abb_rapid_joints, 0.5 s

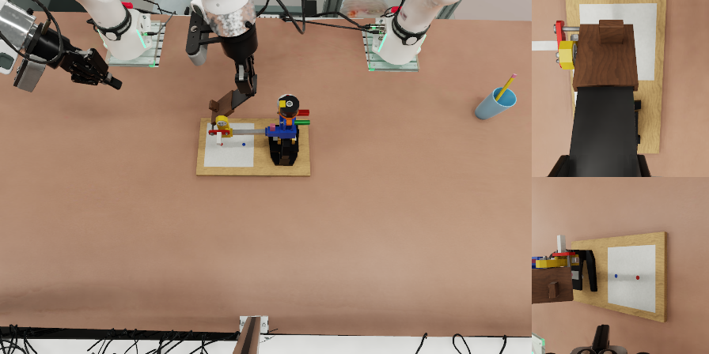R joints 45 -38 -38 -152 25 133 -3, 398 -350 337, 9 67 -73, -1 -74 -68, 0. L joints 87 -38 -124 -72 -22 92 48, 401 -16 349, 5 13 -99, -100 1 -5, 55. Camera 840 27 936, -32 0 -95, -1 100 0
T_ROB_R: MoveAbsJ [45.4,-37.7,-38.0,-152.5,24.9,133.2,-2.9], vmax, fine, tool0;
T_ROB_R: g_MoveTo 0.0;
T_ROB_L: MoveAbsJ [87.1,-37.6,-124.3,-71.9,-22.0,91.6,47.8], vmax, fine, tool0;
T_ROB_L: g_MoveTo 55.3;

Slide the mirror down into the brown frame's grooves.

T_ROB_L: MoveAbsJ [87.9,-39.2,-125.3,-71.2,-22.9,92.7,47.1], vmax, fine, tool0;
T_ROB_L: g_MoveTo 15.2;
